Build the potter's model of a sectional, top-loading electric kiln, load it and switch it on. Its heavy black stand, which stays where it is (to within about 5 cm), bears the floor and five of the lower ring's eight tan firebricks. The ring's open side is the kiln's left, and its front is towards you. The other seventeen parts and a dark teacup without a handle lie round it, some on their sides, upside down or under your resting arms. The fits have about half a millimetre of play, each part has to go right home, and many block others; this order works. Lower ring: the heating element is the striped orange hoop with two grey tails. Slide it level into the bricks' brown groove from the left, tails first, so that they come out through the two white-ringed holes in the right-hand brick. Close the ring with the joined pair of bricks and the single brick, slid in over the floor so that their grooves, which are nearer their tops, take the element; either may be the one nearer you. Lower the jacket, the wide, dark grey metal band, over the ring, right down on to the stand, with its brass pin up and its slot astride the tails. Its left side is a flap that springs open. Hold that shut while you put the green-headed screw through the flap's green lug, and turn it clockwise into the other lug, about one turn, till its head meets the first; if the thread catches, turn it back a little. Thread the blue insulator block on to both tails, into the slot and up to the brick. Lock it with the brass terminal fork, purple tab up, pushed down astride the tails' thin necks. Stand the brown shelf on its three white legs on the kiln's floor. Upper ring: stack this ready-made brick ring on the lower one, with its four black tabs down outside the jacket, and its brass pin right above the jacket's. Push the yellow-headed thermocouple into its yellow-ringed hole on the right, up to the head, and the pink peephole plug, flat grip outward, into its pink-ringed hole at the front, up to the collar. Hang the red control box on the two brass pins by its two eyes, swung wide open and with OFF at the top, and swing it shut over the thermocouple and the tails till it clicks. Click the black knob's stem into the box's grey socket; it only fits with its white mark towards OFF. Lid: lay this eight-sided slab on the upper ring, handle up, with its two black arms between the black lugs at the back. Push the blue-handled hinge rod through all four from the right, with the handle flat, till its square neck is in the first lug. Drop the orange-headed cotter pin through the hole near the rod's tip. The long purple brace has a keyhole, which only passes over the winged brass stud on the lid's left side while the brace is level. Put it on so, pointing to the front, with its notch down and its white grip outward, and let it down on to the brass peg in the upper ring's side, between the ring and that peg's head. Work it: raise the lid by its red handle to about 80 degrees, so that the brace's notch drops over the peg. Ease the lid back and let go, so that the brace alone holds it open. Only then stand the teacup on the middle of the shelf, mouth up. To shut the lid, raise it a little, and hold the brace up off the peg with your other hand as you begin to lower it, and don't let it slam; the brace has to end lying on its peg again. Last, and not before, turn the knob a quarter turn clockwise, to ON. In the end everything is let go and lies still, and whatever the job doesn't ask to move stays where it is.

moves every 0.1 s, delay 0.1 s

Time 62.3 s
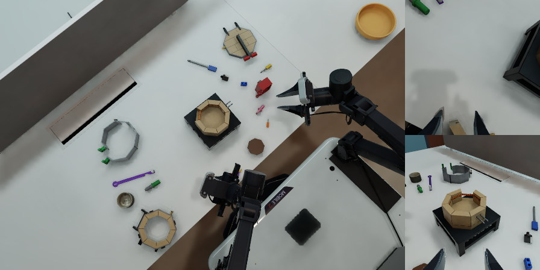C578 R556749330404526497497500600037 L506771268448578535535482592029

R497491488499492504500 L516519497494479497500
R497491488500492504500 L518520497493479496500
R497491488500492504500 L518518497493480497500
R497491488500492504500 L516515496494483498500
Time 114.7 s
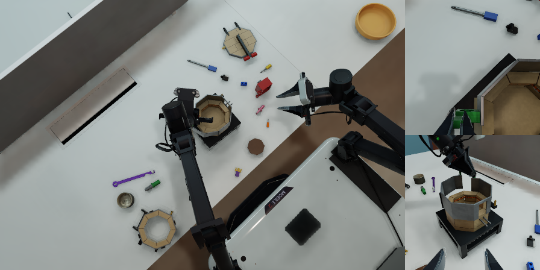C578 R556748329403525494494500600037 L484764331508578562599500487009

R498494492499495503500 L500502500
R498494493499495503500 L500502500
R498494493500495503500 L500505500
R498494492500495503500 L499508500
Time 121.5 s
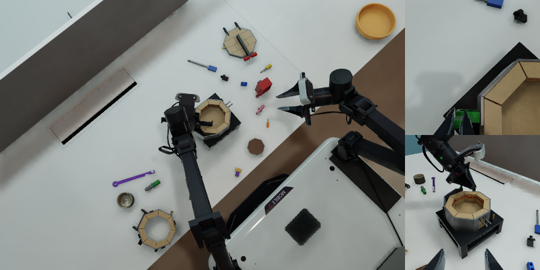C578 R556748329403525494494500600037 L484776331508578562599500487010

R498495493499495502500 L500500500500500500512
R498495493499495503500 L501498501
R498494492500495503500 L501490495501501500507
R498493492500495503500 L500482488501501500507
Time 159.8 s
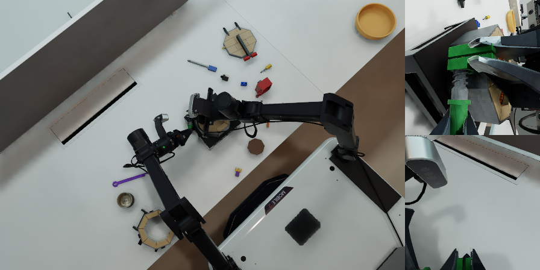C578 R482774329412546510511499599014 L487781316575539554550414494014

R500502496 L501496502
R500502495 L501498501501499500490
R501502495 L502498503501498500490
R501502496 L504497504501498499490
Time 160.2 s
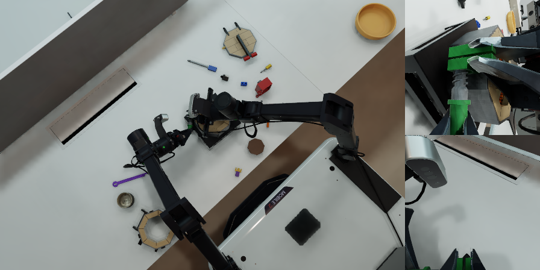C578 R482774329412546510511499599014 L487781316574539555550413494014

R500502496 L502499505502499500490
R500502495 L501501506503500501490
R501502495 L500501507503502503490
R500502495 L500500500500500500490
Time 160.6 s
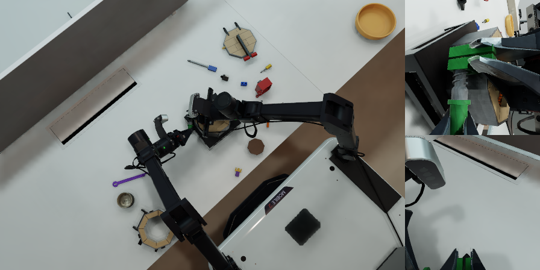C578 R482774329412547510511499599014 L488781316574538556548412496014

R500502495 L500500500
R500502495
R500502495
R500502495
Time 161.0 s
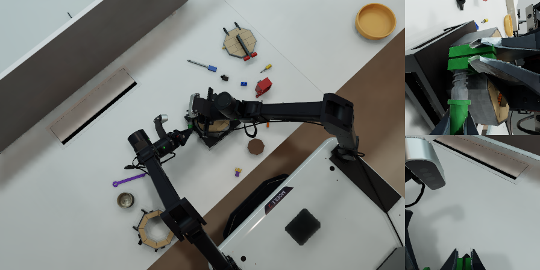C578 R482774329412547510511499599014 L488781316574537556547412495014

R500502495 L499500498500501502490
R500502495 L499499495
R500502495 L499499495
R500502495 L500498493500501501490
R500502495 L499498491500501502490
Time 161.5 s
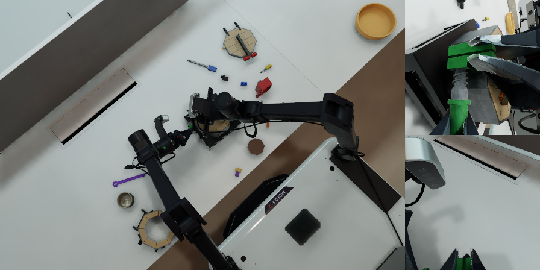C578 R482774329412547510511499599014 L488781316574538555549413494014

R500502495 L499498492
R500502495 L499496495
R500502495 L500496497
R500502495 L500496497
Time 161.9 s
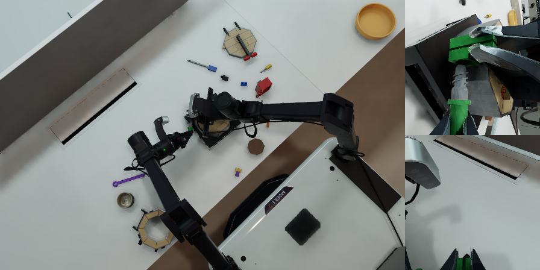C578 R482774329412547510511499599014 L487782314574540555551414494014

R500502495 L500496498
R500502495 L500496498
R500502495 L500497498
R500502495 L500497498
R500502495 L500496498
R500502495 L500497498
R500502495 L500497498
R500502495 L500496498
R500502495 L500496498
R500502495 L500496498
R500502495 L500496498
R500502495 L500497498
R500502495 L500497498
R500502495 L500498499
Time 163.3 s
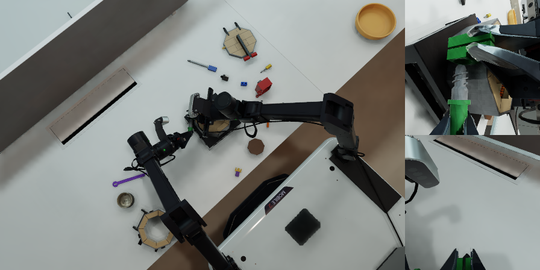C578 R482774329412547510511499599014 L487781314574540554551414494014

R500502495
R500502495
R500502495
R500502495
R500502495
R500502495
R500502495 L500497502
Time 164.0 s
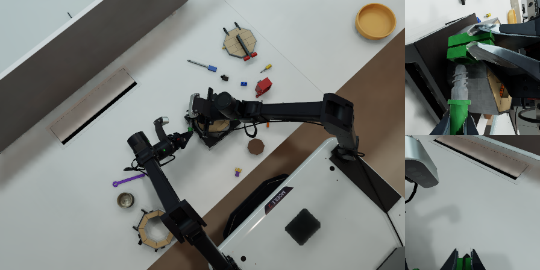C578 R482774329412547510511499599014 L487781313574540554551414494014

R500502495 L501496505502500498490
R500502495 L501497505
R500502495 L501499504
R500502495 L501500502
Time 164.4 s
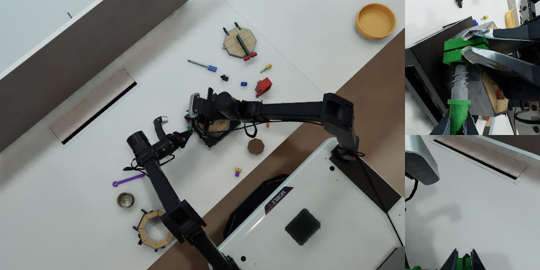C578 R482774329412547510511499599014 L487780314574538555550414493014

R500502495 L501501502
R500502495 L501501502
R500502495 L501501502
R500502495 L501502502
R500502495 L502502501
R500502495 L502502501
R500502495 L501502501
R500502495 L501502501
R500502495 L502502501
R500502495 L502502502
R500502495 L502502501
R500502495 L501502501
R500502495 L501502501
R500502495 L502502501
R500502495 L502502501
R500502495 L502502501
R500502495 L501502501
R500502495 L501501501
R500502495 L501502501
R500502495 L501502501
R500502495 L501502501
R500502495 L501502501
R500502495 L501502501
R500502495 L501502501
R500502495 L501502501
R500502495 L501503501
R500502495 L501504502
R500502495 L501504502
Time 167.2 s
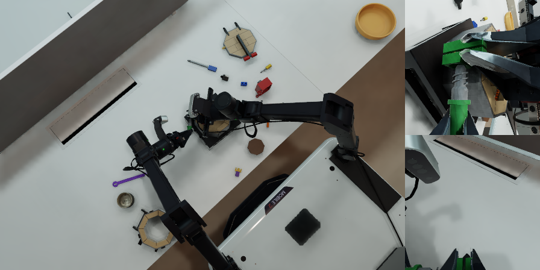C578 R482774329412547510511499599014 L487779315574538556550414492014

R500502495 L501504501
R500502495 L501504501
R500502495 L501504501
R500502495 L501504501
R500502495 L501504501
R500502496 L501504501
R500502495 L501504501
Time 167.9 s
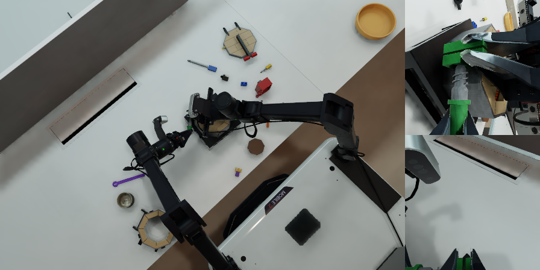C578 R482774329412547510511499599014 L487780315574538556550414492014

R500502495
R500502495
R500502495
R500502495
R500502495 L500500502
R500502495 L500500504
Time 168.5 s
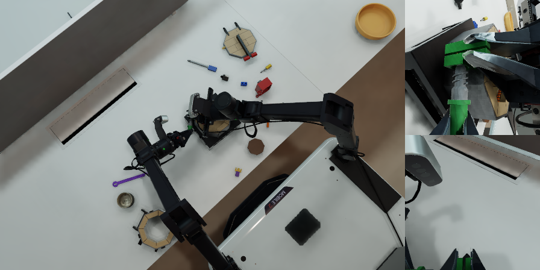C578 R482774329412547510511499599014 L487780315574538555549413492014

R500502495 L500500505
R500502495 L500499506
R500502495 L500499506
R500502495 L500499506
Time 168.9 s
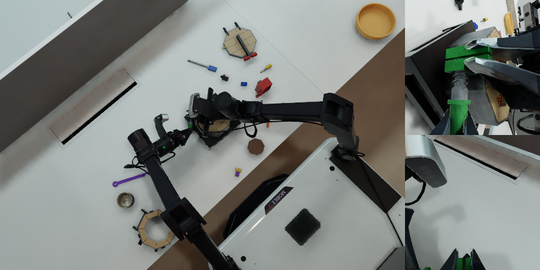C578 R482774329412547510511499599014 L488781317574537555549413493014

R500502495 L500499506
R500502495 L499499506
R500502495 L499499506499501501490
R500502495 L499499506
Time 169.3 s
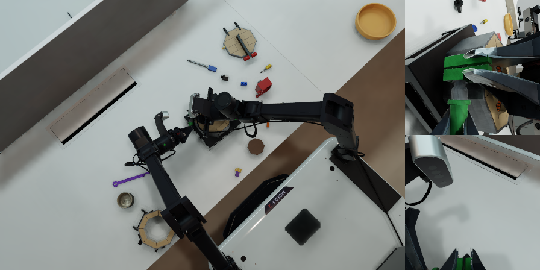C578 R482774329412547510511499599014 L488780319575537555549413493014

R500502495 L500499504
R500502495 L500498503501500502490
R500502495 L499498501
R500502495 L499499501
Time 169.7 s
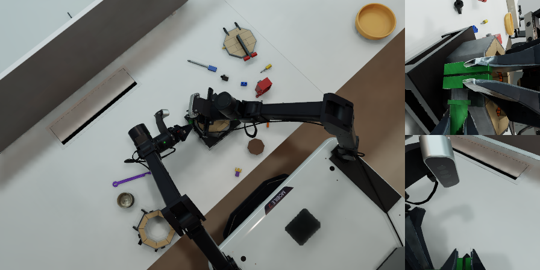C578 R482774329412547510511499599014 L488781320575538554549413493014

R500502495 L499498501
R500502495 L499498501
R500502495 L499498501
R500502495 L499498501
R500502495 L499498501
R500502495 L499498501
R500502495 L499498501
R500502495 L499498501
R500502495
R500502495 L500500500500500500490
R500502495
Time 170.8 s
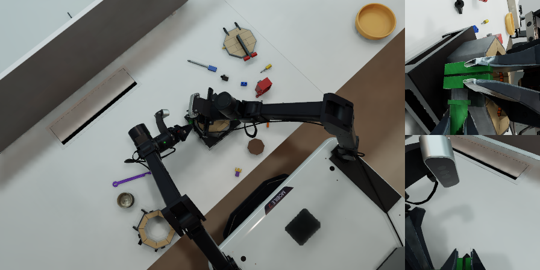C578 R482774329412547510511499599014 L488781320575538554549413493014

R500502495
R500502495
R500502495 L499499500
R500502495 L498499500501499501490
R500502495 L499499500501499501514
R500502495 L499499500500500500513
R500502495 L499499500500500500509
R500502495
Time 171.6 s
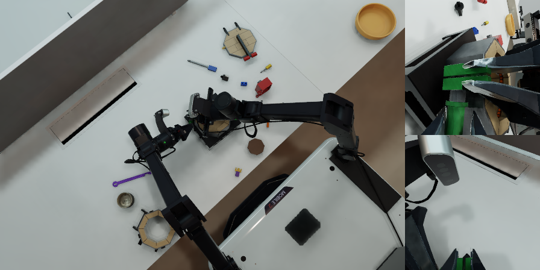C578 R482774329412547510511499599014 L488780320574538555550414492026

R500502495 L500502498
R500502495 L500501498
R500502495 L500501499503494499500
R500502495 L500501499507488498500
R500502495 L498497502510485499500
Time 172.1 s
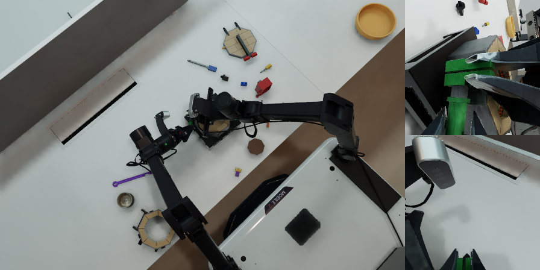C578 R482774329412547510511499599014 L489782319572537559550413494026

R500502495 L496493505512484500500
R500502495 L495494505511483499500
R500502495 L495495505511483499500
R500502495 L495495504511483499500
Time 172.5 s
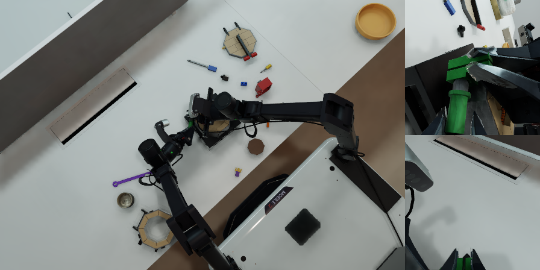C578 R482774329412547510511499599014 L489781319559528576550414493026

R500502495 L495494504511483499500
R500502495 L495493503511482499500
R500502495 L495493503511482499500
R500502495 L495493503512482499500
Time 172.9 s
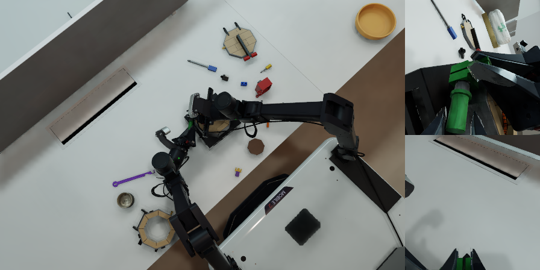C578 R482774329412547510511499599014 L488781320541518589550414494026

R500502495 L494495502512482499500
R500502495 L494498501511482499500
R500502495 L494498500510482499500
R500502495 L495497500504488480500
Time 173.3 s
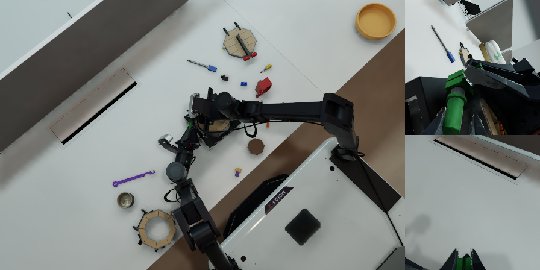C578 R482774329412547510511499599014 L488780321522505597551414493026

R500502495 L495499500498495460500
R500502495 L496501500494499448500
R500502495 L496503500493499445500
R500502495 L497503500495499464500
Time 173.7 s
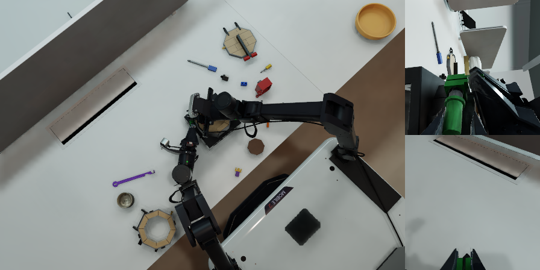C578 R482774329412547510511499599014 L489778321516499599507400498026

R500502495 L497503500498499484500
R500502495 L498504500499499496481
R500502495 L498503500499499499481
R500502495 L498502500500499500491
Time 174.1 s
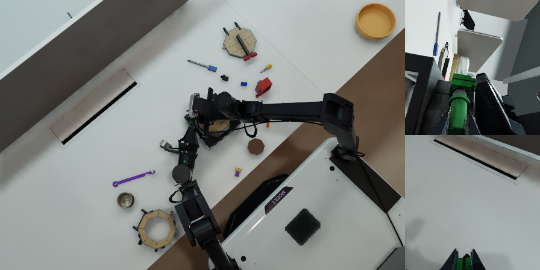C578 R482774329412547510511499599014 L489778321515500599484401502015

R500502495 L498501500500499500493
R500502496 L498501500501499500493
R500501496 L498501500500499500493
R500502496 L495499501
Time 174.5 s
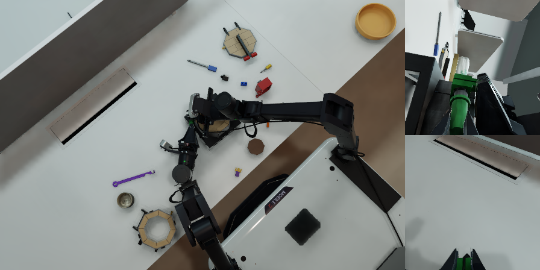C578 R482774329412547510511499599014 L489778321515500599484401502014

R500502496 L493499501
R500502496 L495497502
R500502496 L497494502
R500502496 L499495502
